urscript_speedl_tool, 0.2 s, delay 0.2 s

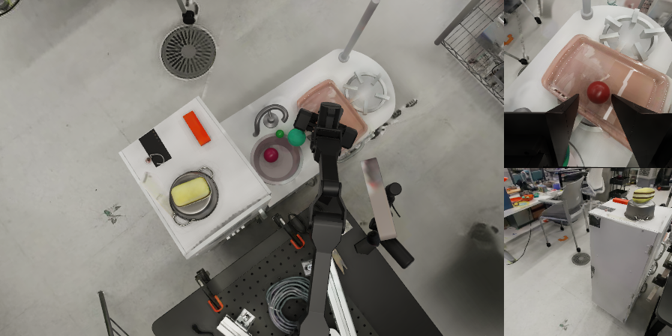R 232 1444 362, 16 85 51, 93 5 -37, 49. Camera 1146, 0 99 15, 100 0 0

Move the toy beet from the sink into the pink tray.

speedl(in_tool([-0.030, -0.097, -0.196, 0.24, -0.24, -0.25]), a=5)
rq_move(83)
